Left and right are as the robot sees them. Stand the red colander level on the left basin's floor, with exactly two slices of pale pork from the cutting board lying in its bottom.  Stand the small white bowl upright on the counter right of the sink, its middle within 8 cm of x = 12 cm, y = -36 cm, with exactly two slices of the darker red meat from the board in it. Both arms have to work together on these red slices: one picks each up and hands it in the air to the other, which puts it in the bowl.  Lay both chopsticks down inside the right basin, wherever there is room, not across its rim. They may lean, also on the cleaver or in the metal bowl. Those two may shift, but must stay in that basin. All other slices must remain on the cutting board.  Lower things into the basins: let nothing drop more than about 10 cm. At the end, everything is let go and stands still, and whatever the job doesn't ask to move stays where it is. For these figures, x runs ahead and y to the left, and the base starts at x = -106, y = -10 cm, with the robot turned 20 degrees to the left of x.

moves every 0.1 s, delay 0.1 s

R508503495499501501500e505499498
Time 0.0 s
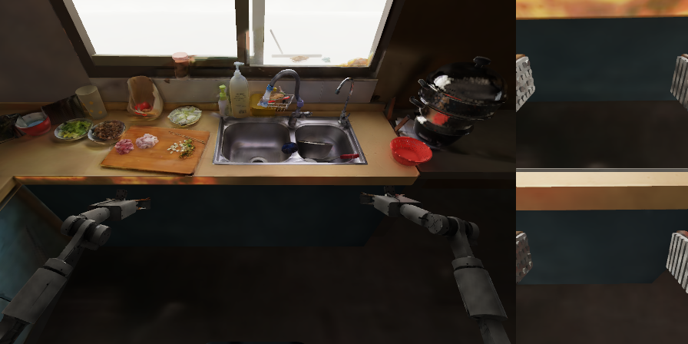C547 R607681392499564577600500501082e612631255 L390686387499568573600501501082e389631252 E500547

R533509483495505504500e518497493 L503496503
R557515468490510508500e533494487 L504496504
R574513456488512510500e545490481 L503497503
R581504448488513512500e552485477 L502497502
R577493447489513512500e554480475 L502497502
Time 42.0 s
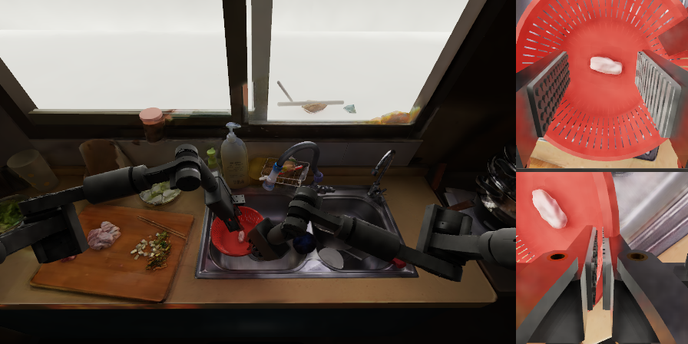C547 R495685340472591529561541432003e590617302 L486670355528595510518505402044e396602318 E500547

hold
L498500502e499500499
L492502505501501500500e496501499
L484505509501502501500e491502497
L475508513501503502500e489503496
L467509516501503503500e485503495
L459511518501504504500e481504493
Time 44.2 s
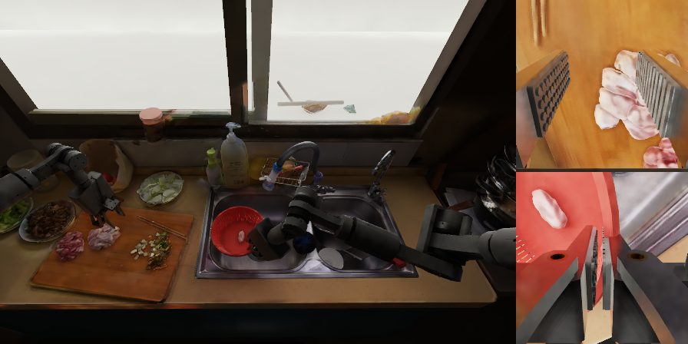C547 R495685340472591529561541432003e590617302 L373691367503600502470503405044e352605295 E500547

L464500490499504502500e488497490
L475500492499503501500e492498493
L486501495e496498497
L495500499e498499499
hold
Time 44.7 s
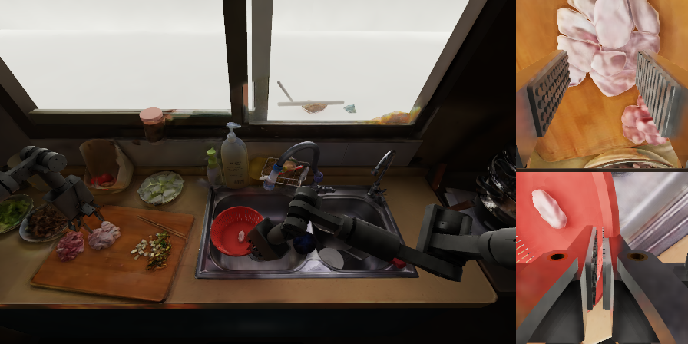C547 R495685340472591529561541432003e590617302 L359691363500600500464500407044e347603291 E500547

hold
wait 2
L498505499500502500500
L496510499500504500500
L495512499500504500500
L495512500500503500500
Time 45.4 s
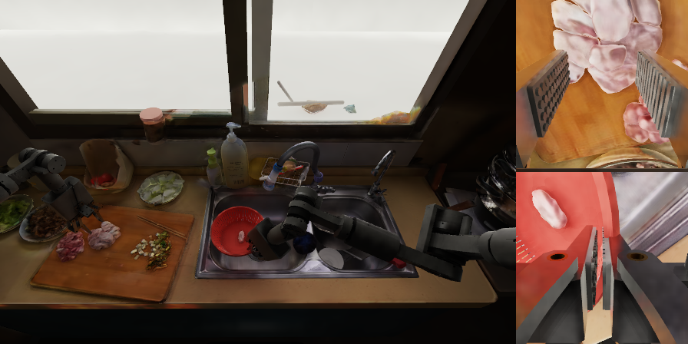C547 R495685340472591529561541432003e590617302 L357693363500600500461500408044e347603291 E500547

L496512499499503500500
L497512499499504500500
L498512500
L500512500
L500512500
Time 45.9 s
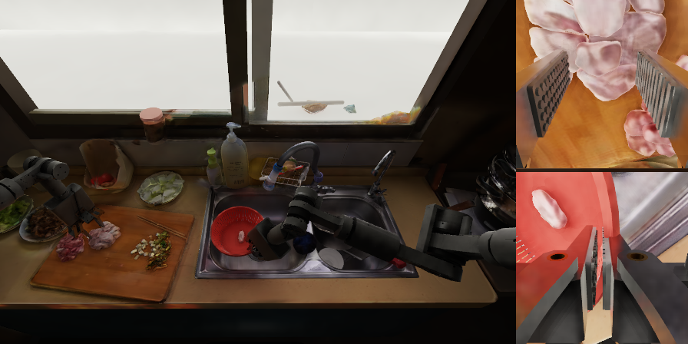C547 R495685340472591529561541432003e590617302 L355701362500600499456499410044e349605291 E500547

L500512500
L500506499500500500494
L500500499500500500494
L500500500500500500494
L501500500500499500489
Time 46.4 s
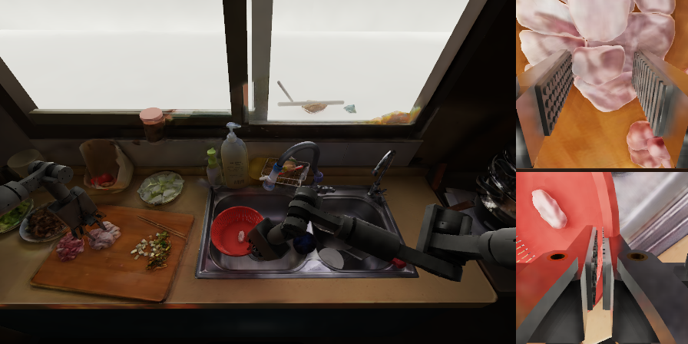C547 R495685340472591529561541432003e590617302 L355704362500600499456499410039e351605292 E500547

L500500500500499500489
L500500500500500500489
L501500500500500500489
L500500500500500500489
L500497500500500500489
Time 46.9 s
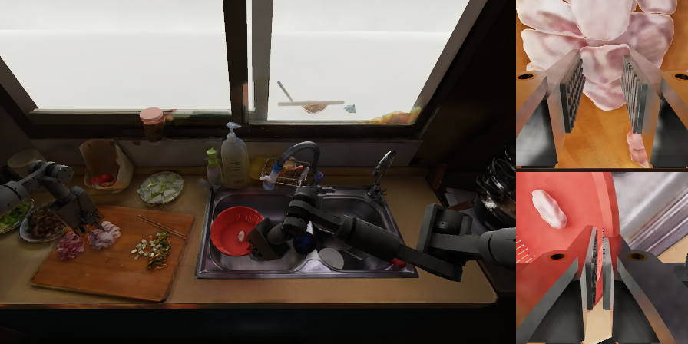C547 R495685340472591529561541432003e590617302 L355704362500600499457499410024e350605292 E500547

L500494500500500500494
L500491500500500500494
L500488500500500500494
L500487500501500500504
L499486500
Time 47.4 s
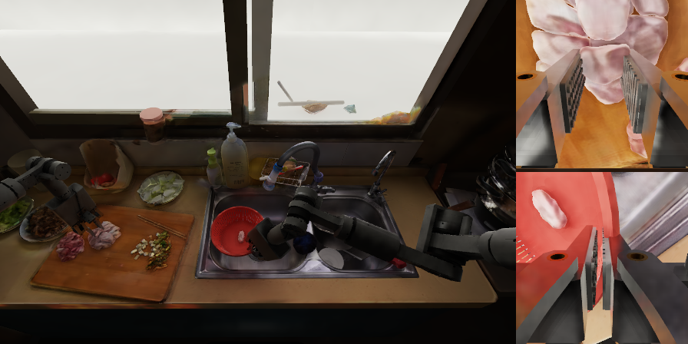C547 R495685340472591529561541432003e590617302 L356700363500600499456500410024e349604292 E500547

L499487500
L500487500
L500487500
L500487501
L499492500
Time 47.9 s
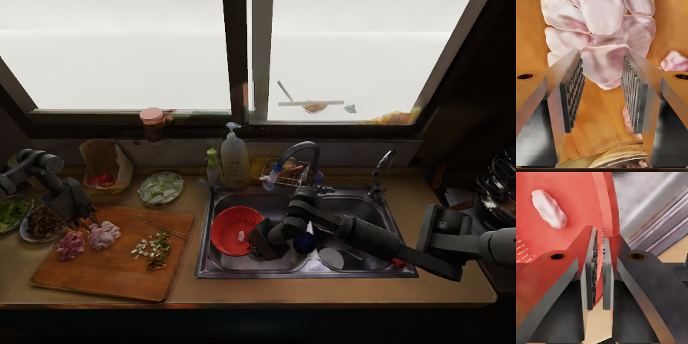C547 R495685340472591529561541432003e590617302 L356693362500600500456500410024e346603291 E500547

L499498500
hold
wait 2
L503500501e502500502
L509499503500499500500e504501504
L519499505500497499500e506502505
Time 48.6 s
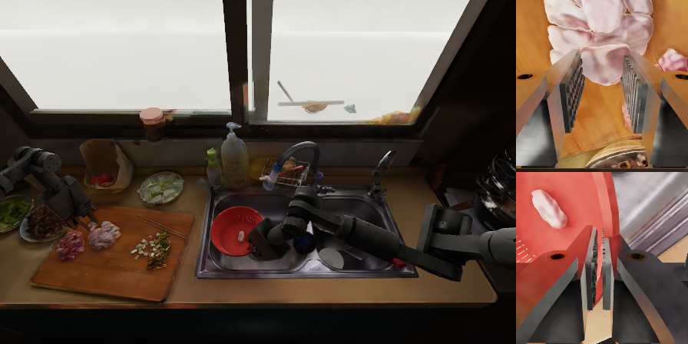C547 R495685340472591529561541432003e590617302 L356691362500600500457500410024e346602291 E500547

L528499507501496498500e508503507
L536498509502495498500e511504507
L544497510502494498500e514504509
L552496510502493497500e516504512
L557495509502492496500e518504513
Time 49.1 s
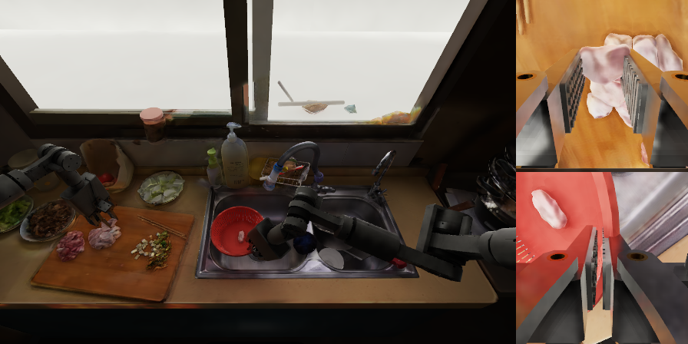C547 R495685340472591529561541432003e590617302 L374691367503600502467503406024e352604295 E500547

L562493508502492496500e520504513
L566491506501492496500e522504514
L569489503501492495500e524503514
L570487501502491494500e523503513
L570486498501491494500e524502513
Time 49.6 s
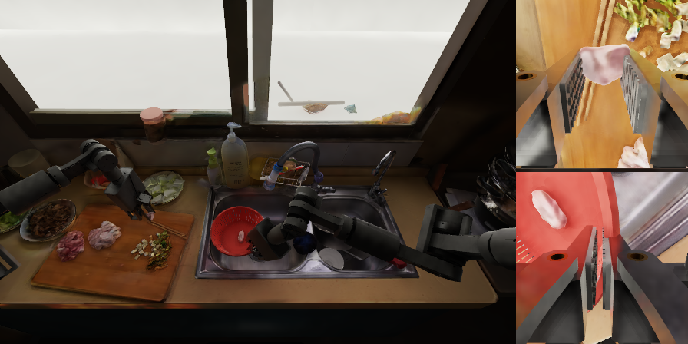C547 R495685340472591529561541432003e590617302 L409686370511599507485508401024e363606302 E500547

L570485494500492495500e526501514
L569483491500492495500e526500513
L565483488500492494500e524500511
L561483486500493494500e523500510
L557484484500494495500e523499510
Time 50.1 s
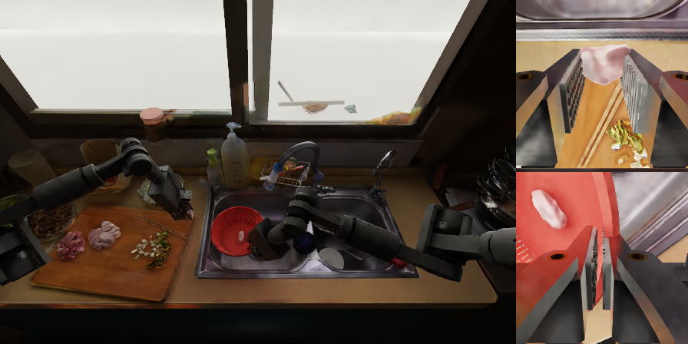C547 R495685340472591529561541432003e590617302 L445678366520598509504509400024e376607309 E500547

L553484482499494495500e522498509
L546485482499494496500e520498508
L539487484499495496500e518498507
L533489484499497497500e515498505
L525491487499497498500e512498504
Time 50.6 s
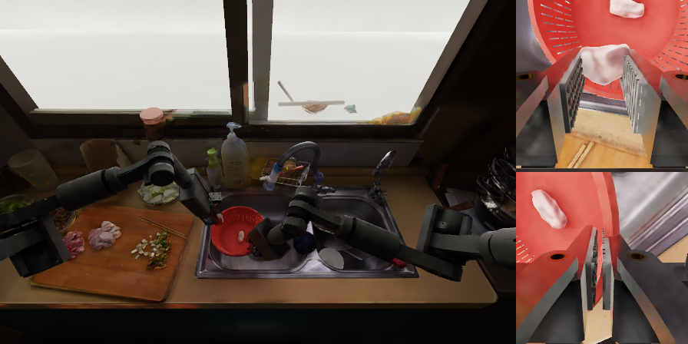C547 R495685340472591529561541432003e590617302 L471670357527596511517506402024e386606313 E500547

L518493491499498498500e509498503
L510496495e504499502
L504498498e502499501
hold
hold
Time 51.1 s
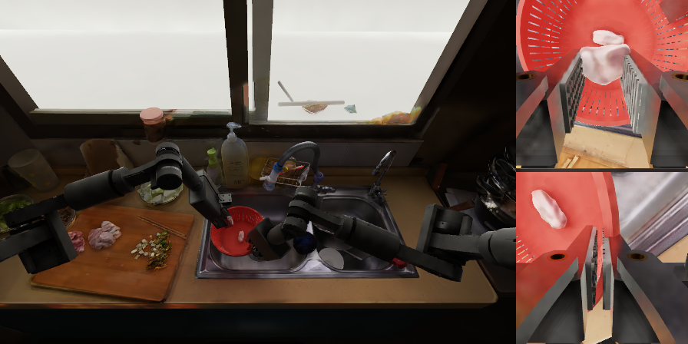C547 R495685340472591529561541432003e590617302 L477668354529595510519505402024e390606314 E500547

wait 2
L500506500
L500511500
L500513499
L499513499
L499513500
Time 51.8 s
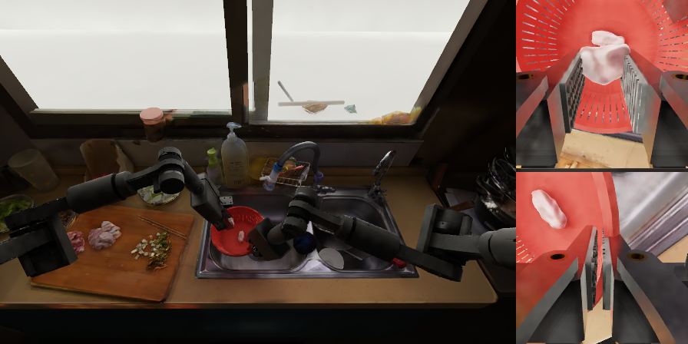C547 R495685340472591529561541432003e590617302 L478671354529595511519505402024e390607313 E500547

L500513500
L500513499
L500513499
L499513500
L499513500
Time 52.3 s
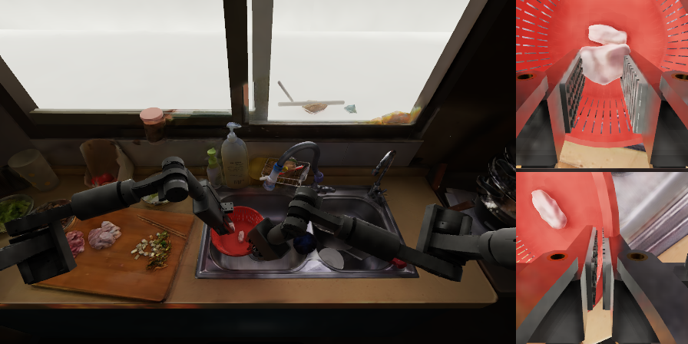C547 R495685340472591529561541432003e590617302 L478678354529595511519505402024e390609311 E500547

L500514499
L500514499
L499513499
L499513500
L500513500
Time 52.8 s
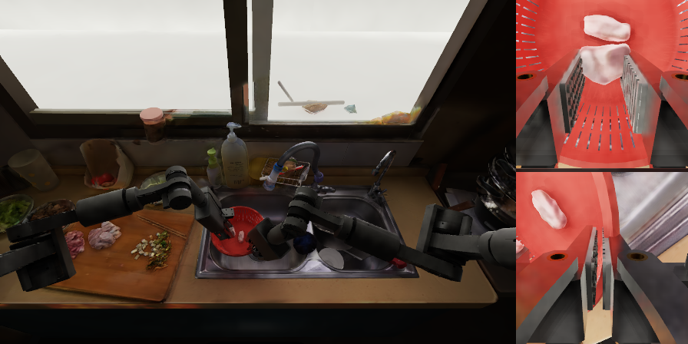C547 R495685340472591529561541432003e590617302 L478685354529595511519505402024e391611309 E500547

L500513499
L499507499500500500515
L499500500500500500515
L500496501500500500513
L500494500500500500505
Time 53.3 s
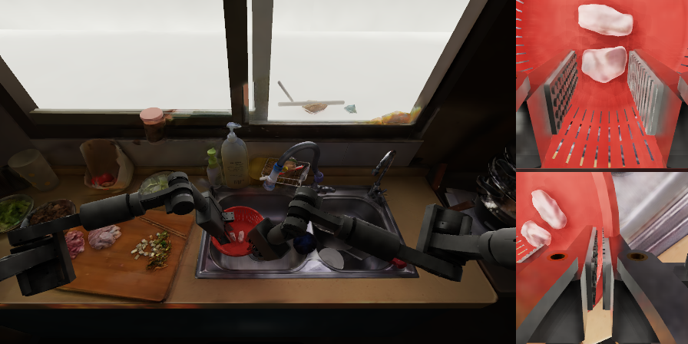C547 R495685340472591529561541432003e590617302 L478690354529595510519505402035e391612308 E500547

L500490500
L500487500
L501487501500500500520
L500487501500500500520
L500486501501500500515
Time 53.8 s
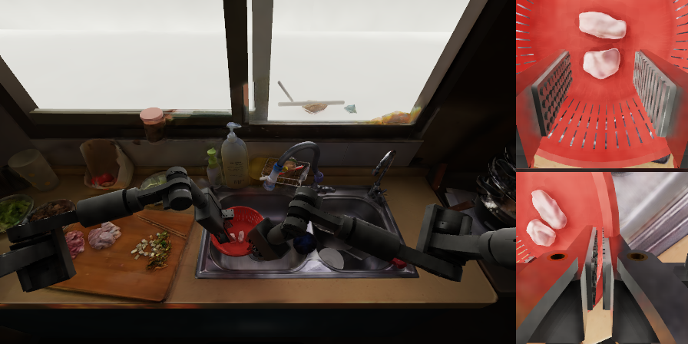C547 R495685340472591529561541432003e590617302 L478684353528595510519505402047e391611309 E500547

L500486501
L500487500
L500487501
L500487501
L500487501
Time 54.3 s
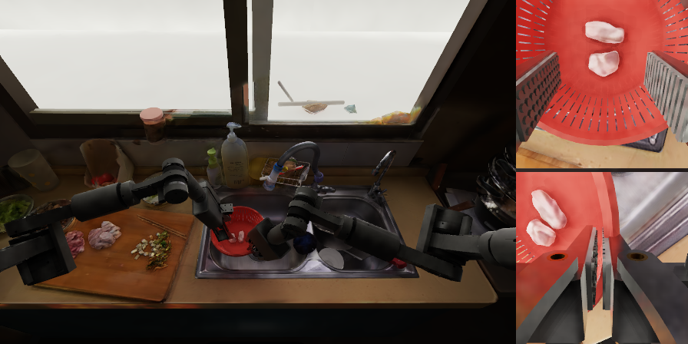C547 R495685340472591529561541432003e590617302 L478677353528595510519505402055e390609311 E500547

L501487500
L501486500
L500489501
L500492501
L500496500
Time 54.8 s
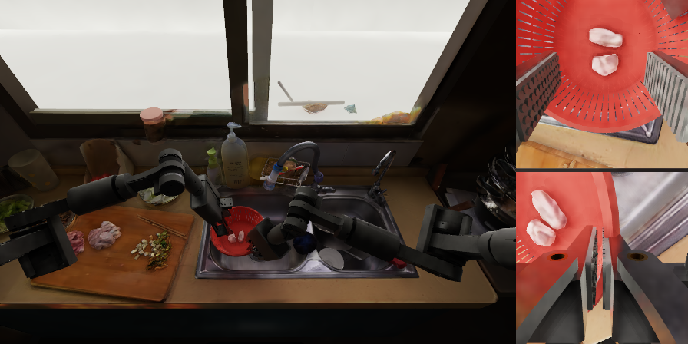C547 R495685340472591529561541432003e590617302 L478671353528595511519505402055e390607313 E500547

hold
hold
hold
L493502505499497500500e496501498
L472507517498491500500e487504493
L442514530497484501500e474508485
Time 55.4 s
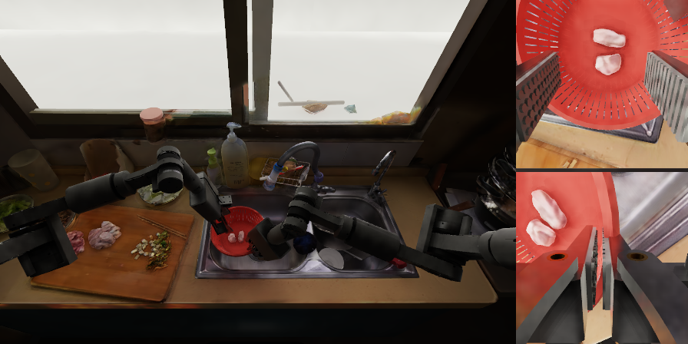C547 R495685340472591529561541432003e590617302 L475670355529595511522505403055e388607312 E500547

L411521537495477502500e464510478
L383527534493471503500e457510471
L358532523492468505500e451509464
L344532506492467506500e450506460
L338529485491467506500e451502457
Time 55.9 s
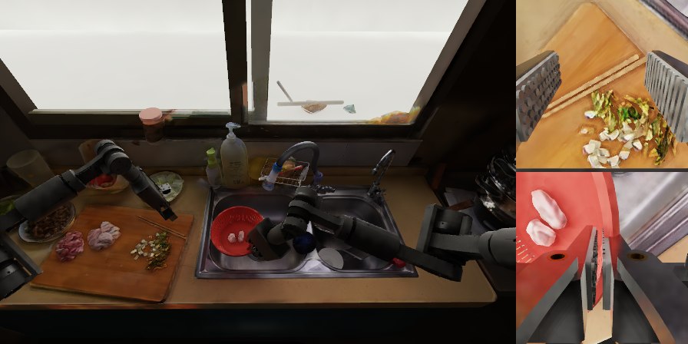C547 R495685340472591529561541432003e590617302 L416683371517598512566498425055e368611298 E500547

L342523468491469507500e455498457
L359516457492472506500e462495460
L382509453493476505500e468494465
L414504458495483504500e477494474
L450500473497490503500e486496484
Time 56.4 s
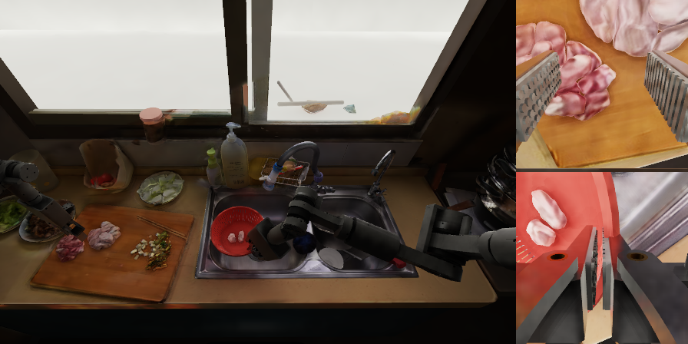C547 R495685340472591529561541432003e590617302 L342693352501600501594499467055e347610279 E500547

L482500489499496501500e495498494
L498500499
hold
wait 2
R501504504 L500503500
R502508508 L499505499
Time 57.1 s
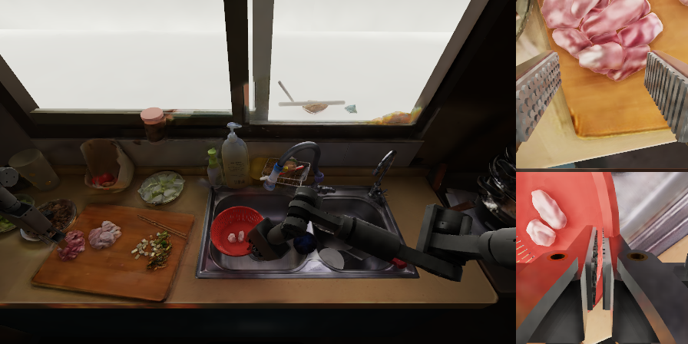C547 R495686340472591529561541432003e590617302 L334693347500600499596500473055e344609275 E500547

R503510509 L499505499
R503510509 L500505499
R504510509 L500505499
R504509509e502495507 L500505499
R503509509e501495507 L500505500
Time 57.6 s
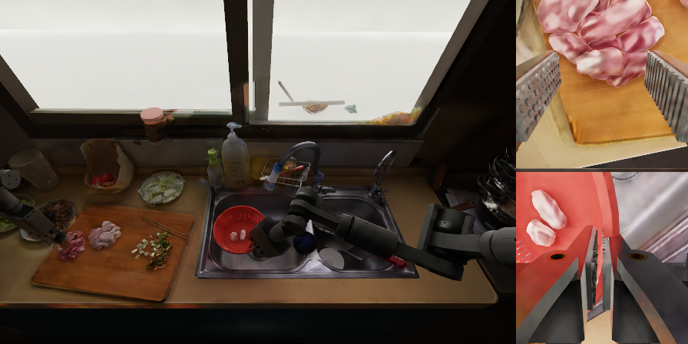C547 R496691345472591529561541432003e591616303 L334695347500600500596500473055e345610275 E500547

R503509511 L499505500
R503509510 L499505499
R503509509 L500505499
R503510509 L500506500
R503510509 L500506500
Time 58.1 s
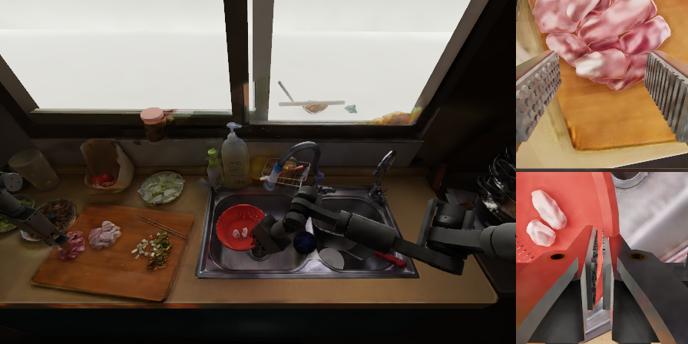C547 R498696350472591529561541432003e591615305 L333698347500600500596500473055e345610275 E500547

R504510509 L501505499
R503509509 L500505500
R503509509 L500505500
R503510508 L500505500
R503510508e498495505 L500505500
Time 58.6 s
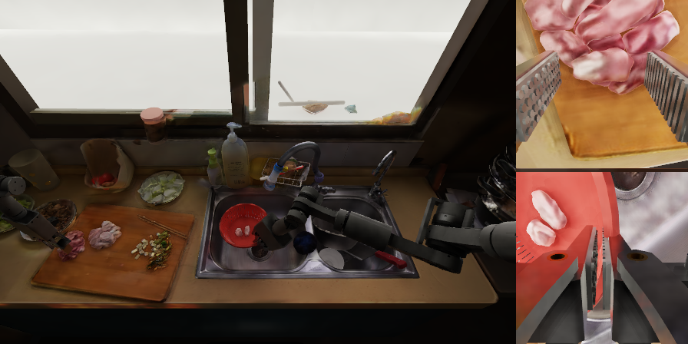C547 R500702355472591530561541432003e590615305 L333701346500600500596500473055e346611275 E500547

R503511508e498495506 L500505500
R503511508 L500505500
R502511507 L500505500
R502511506 L500505500
R503511506 L501503500500501500494
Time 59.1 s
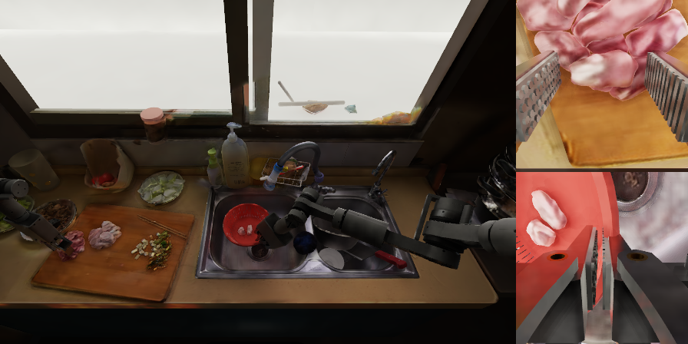C547 R501708359473591530561540432003e589613307 L333704346500600500596500473055e347612275 E500547

R502511506 L501502500500501500494
R502512506 L500501500500500500494
R502513505 L500500500500500500489
R502512504 L500500500500500500489
R502513504 L500500500499500500489
